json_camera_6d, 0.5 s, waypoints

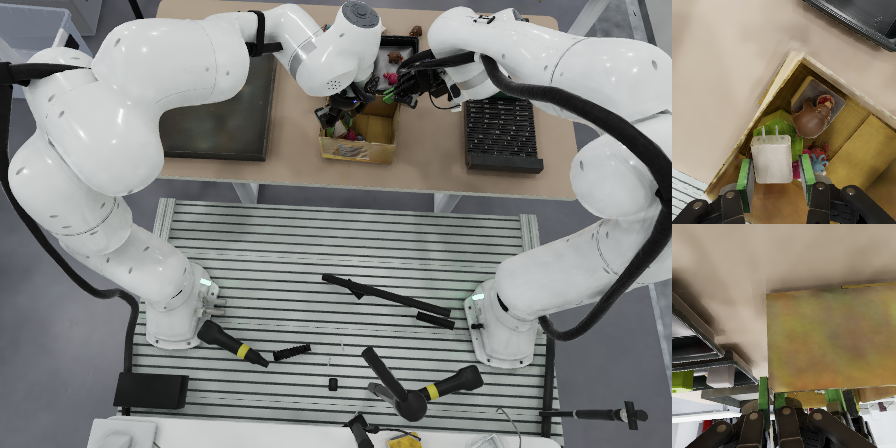R 135 -320 1070, -64 18 75, -14 93 -34, 4. L 8 -244 1054, -10 34 94, 87 -44 25, 41. Camera 988, 0 -34 -94
{"right": {"position": [0.135, -0.320, 1.070], "rotation": [0.757, 0.317, 0.571, -0.135, 0.932, -0.338], "gripper": 0.004}, "left": {"position": [0.008, -0.244, 1.054], "rotation": [-0.491, -0.835, 0.248, 0.865, -0.436, 0.247], "gripper": 0.041}}

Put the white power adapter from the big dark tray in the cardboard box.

{"right": {"position": [0.134, -0.320, 1.070], "rotation": [0.755, 0.312, 0.576, -0.120, 0.930, -0.346], "gripper": 0.003}, "left": {"position": [0.005, -0.254, 1.008], "rotation": [-0.277, -0.933, 0.230, 0.961, -0.266, 0.079], "gripper": 0.042}}
